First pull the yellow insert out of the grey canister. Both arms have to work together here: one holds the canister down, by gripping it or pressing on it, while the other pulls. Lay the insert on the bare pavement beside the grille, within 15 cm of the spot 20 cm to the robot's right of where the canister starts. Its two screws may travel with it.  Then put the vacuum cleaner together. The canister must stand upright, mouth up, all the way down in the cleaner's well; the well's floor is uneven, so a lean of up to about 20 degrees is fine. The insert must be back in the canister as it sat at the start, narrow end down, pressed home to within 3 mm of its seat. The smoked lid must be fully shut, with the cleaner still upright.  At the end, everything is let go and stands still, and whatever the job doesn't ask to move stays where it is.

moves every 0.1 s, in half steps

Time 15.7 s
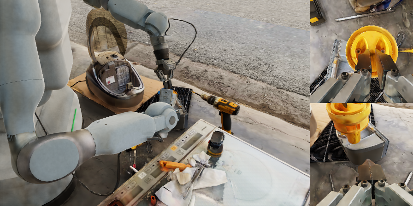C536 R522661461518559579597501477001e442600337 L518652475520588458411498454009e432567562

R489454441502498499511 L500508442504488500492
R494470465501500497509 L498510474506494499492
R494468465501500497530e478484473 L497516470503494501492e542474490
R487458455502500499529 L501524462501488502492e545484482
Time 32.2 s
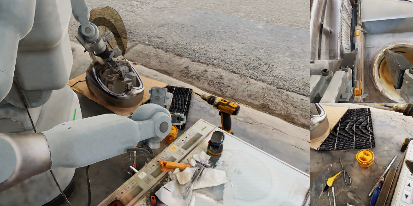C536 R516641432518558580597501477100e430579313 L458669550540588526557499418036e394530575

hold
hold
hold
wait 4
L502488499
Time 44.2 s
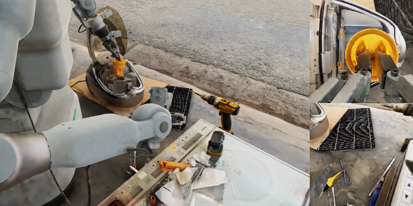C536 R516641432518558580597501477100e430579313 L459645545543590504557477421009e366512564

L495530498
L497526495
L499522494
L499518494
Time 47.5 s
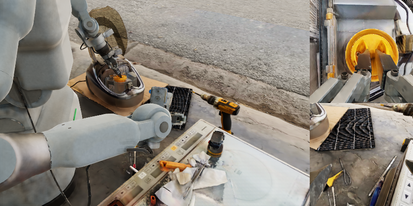C536 R516641432518558580597501477100e430579313 L460666539544590503556476421009e386525573

L500500500500500500492
L500500500
hold
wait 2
L500502500504498503492
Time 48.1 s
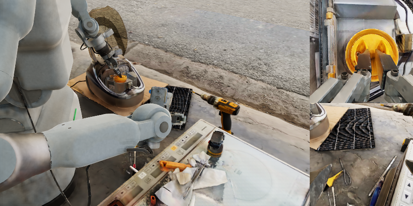C536 R516641432518558580597501477100e430579313 L460666539544590504556476421009e387526573

L500502500506496504492
L503504496511494508492
L502506495516494510492
L500500500500500500492
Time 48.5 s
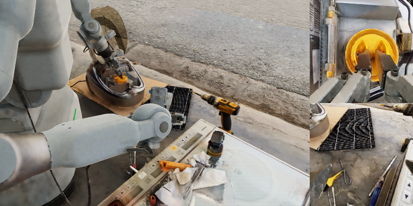C536 R516641432518558580597501477100e430579313 L461666539539591512560485421009e392529574

L500500500500500500492
L496502511506496504492
L502502495
hold
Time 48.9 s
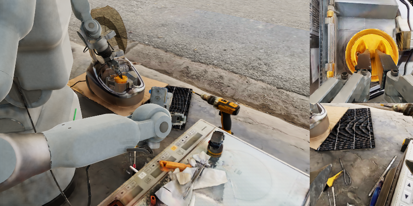C536 R516641432518558580597501477100e430579313 L461667539539591512560485421009e392529574

hold
hold
L500500500503500501492
L502498499505498502492
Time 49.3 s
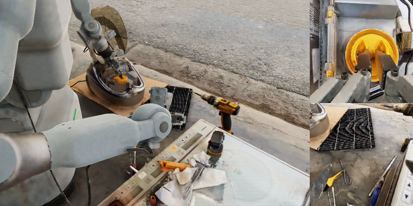C536 R516641432518558580597501477100e430579313 L461666539539591514560487421009e392529574

L502498495509498505492
L504498494510498506492
L505500493509498505492
L505502493506498504492
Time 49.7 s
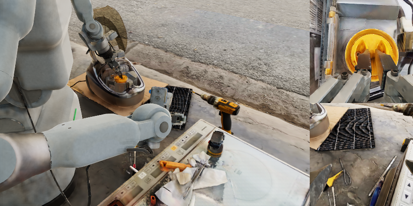C536 R516641432518558580597501477100e430579313 L461667539534592521562495422009e397532575

L504506494
L503508496
L502510499
L501512497
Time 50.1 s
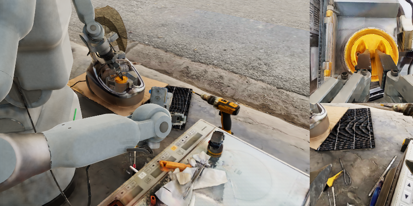C536 R516641432518558580597501477100e430579313 L462668538534591522562495422009e400534575

L499508498
L500500500
L500500500
hold
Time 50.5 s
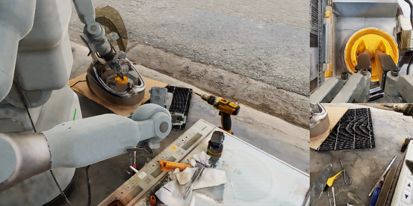C536 R516641432518558580597501477100e430579313 L462668538534591522562495422009e400535575

hold
hold
L499502498499500498514
L499502498499500498514
L498500501500500500512
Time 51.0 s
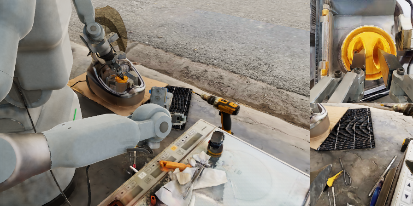C536 R516641432518558580597501477100e430579313 L462668538535591521562495422020e400534575

hold
hold
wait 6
L500490500
L499480503
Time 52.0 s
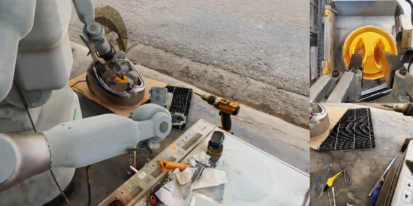C536 R516641432518558580597501477100e430579313 L462667538534591522562495422022e398533575

L499460507
L501446511502502499500
L505420520503510496500
L505404524502516495500
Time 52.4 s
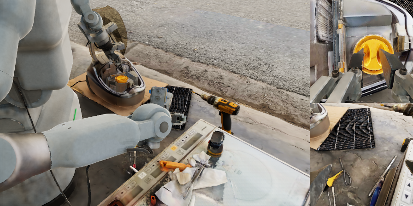C536 R516641432518558580597501477100e430579313 L461654542536591521558496419022e384525572

L505392533504516494500
L507390532504518494500
L511386535505520491500
L509386536505520493500e412424430
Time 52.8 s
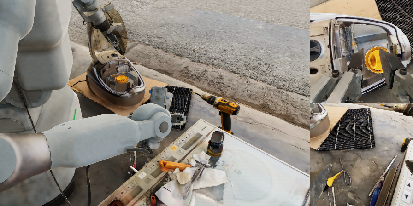C536 R516641432518558580597501477100e430579313 L461632548542589518546496411022e360511560

L508386539505520493500e426426427
L506388539506520495500
L499392543507518492500
L498392541508518489500
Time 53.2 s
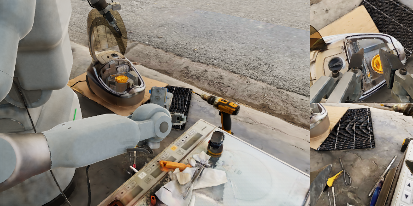C536 R516641432518558580597501477100e430579313 L461610555548586513532497405022e345498543

L483396546507514488500e460422400
L472400552507510483500e469418391
L450410558509506482500
L445412556508504476500
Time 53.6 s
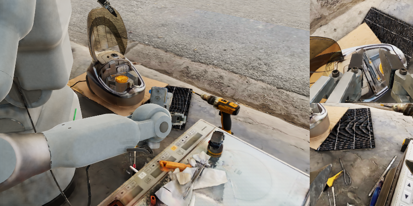C536 R516641432518558580597501477100e430579313 L455589563561578513523498403022e336487521

L441424558506502477500
L441436560504502480500e475500427
L447456560504500485500e487500460
L447474560505498491500
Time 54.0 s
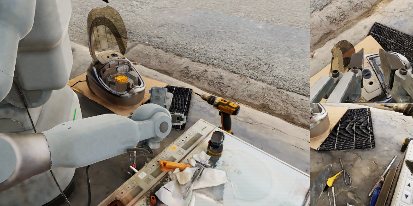C536 R516641432518558580597501477100e430579313 L444577574571569513520499402022e331487508

L450488556502500495500
L450494560
L450502560501500497500
L451508560
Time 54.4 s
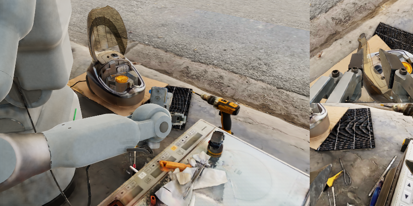C536 R516641432518558580597501477100e430579313 L435576583573567513519499402022e330489508

L454522556499498498500
L459534552499498498500
L471554532
L483566520499500498500
